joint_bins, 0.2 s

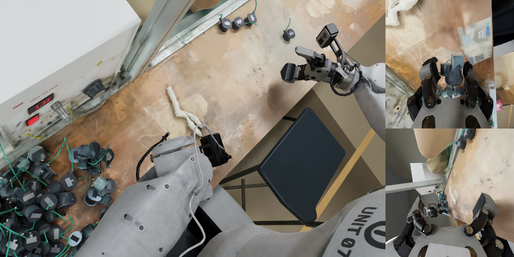R joints -121 -61 130 -83 24 -14 65, 256 -465 120, 80 46 -38, -30 -23 -93, 120. L joints 27 -70 9 -97 46 -27 -56, 240 -19 61, -10 -24 -97, -93 38 0, 57. Camera 358 199 764, -10 -43 -90, -61 -68 40

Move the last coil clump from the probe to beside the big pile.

128 128 128 128 128 128 128 255 127 142 132 124 138 118 140 35
